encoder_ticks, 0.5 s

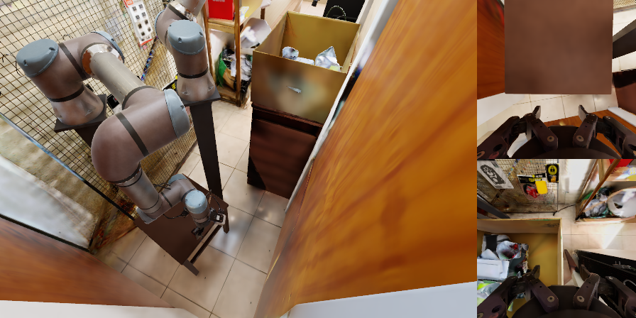R joints 14 -46 57 -97 -84 57, 340 -916 334, 7 8 -99, 74 -68 0, 88. L joints -66 0 95 -186 -90 -12, -396 -112 -281, -2 -2 -100, 61 -79 0, 84. Camera -752 -154 746, 55 -18 -81, -30 -95 0
2211,1523,2696,942,1089,2700,88,1302,2044,3133,-69,1029,1907,84

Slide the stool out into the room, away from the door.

2211,1523,2696,942,1089,2700,88,1299,2023,3156,-75,1033,1907,88
